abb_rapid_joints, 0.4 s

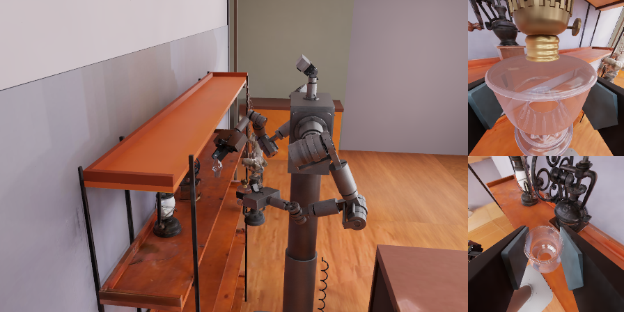R joints 141 -94 32 108 28 -79 -150, 415 -18 192, 47 67 -57, 79 -61 -6, 30. L joints 114 99 101 91 -104 -30 -56, 275 72 60, 78 -61 -10, -62 -79 -1, 66. Camera 81 1767 860, 13 -93 -34, -99 -14 0
T_ROB_R: MoveAbsJ [141.2,-93.8,31.9,108.1,27.8,-79.0,-150.1], vmax, fine, tool0;
T_ROB_R: g_MoveTo 29.6;
T_ROB_L: MoveAbsJ [114.5,99.1,100.9,91.2,-103.7,-30.4,-56.0], vmax, fine, tool0;
T_ROB_L: g_MoveTo 66.1;

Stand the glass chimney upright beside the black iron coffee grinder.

T_ROB_R: MoveAbsJ [130.5,-81.5,37.8,102.9,18.4,-71.2,-154.1], vmax, fine, tool0;
T_ROB_R: g_MoveTo 24.5;
T_ROB_L: g_MoveTo 52.0;
